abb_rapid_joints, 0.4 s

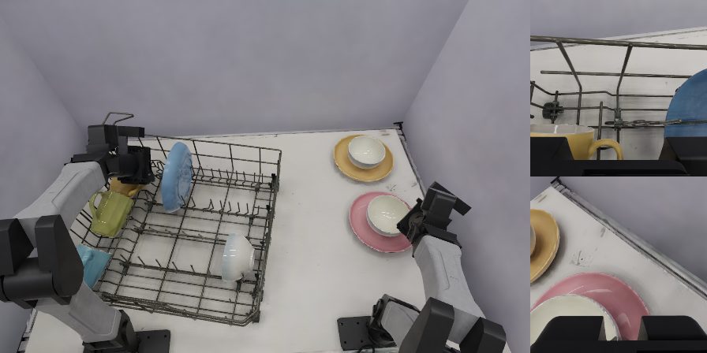R joints -27 61 30 -15 5 20, 243 -429 65, 58 -39 -72, -69 -70 -18, 5. L joints 2 98 73 -27 13 8, 418 289 108, 61 -21 -77, -21 -97 9, 29. Camera -105 -21 844, 57 -3 -82, -6 -100 0
T_ROB_R: MoveAbsJ [-27.1,60.9,29.7,-14.9,4.8,19.7], vmax, fine, tool0;
T_ROB_R: g_MoveTo 4.8;
T_ROB_L: MoveAbsJ [2.2,97.9,72.7,-26.8,13.5,8.1], vmax, fine, tool0;
T_ROB_L: g_MoveTo 28.8;

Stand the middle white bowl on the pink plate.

T_ROB_R: MoveAbsJ [-27.0,61.7,29.8,-14.7,4.6,19.9], vmax, fine, tool0;
T_ROB_R: g_MoveTo 0.0;
T_ROB_L: MoveAbsJ [1.3,99.8,73.2,-24.2,11.9,7.6], vmax, fine, tool0;
T_ROB_L: g_MoveTo 28.4;
